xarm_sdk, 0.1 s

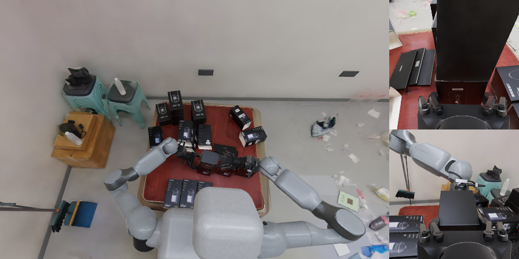R 388 -70 325, 23 86 -45, 97 -18 14, 67. L 420 -8 113, -13 -74 -66, -98 18 0, 74. Camera 10 46 1368, 48 0 -88, 5 -100 2
right.set_servo_cartesian([388.0, -69.8, 325.0, 162.8, -61.7, 94.7])
right.set_gripper_position(640)
left.set_servo_cartesian([420.1, -7.8, 113.2, -179.7, -48.3, -100.4])
left.set_gripper_position(703)

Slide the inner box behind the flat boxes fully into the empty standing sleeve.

right.set_servo_cartesian([392.8, -65.2, 316.3, 167.2, -60.4, 90.9])
right.set_gripper_position(252)
left.set_servo_cartesian([420.3, -7.7, 113.2, -179.8, -48.3, -100.2])
left.set_gripper_position(315)
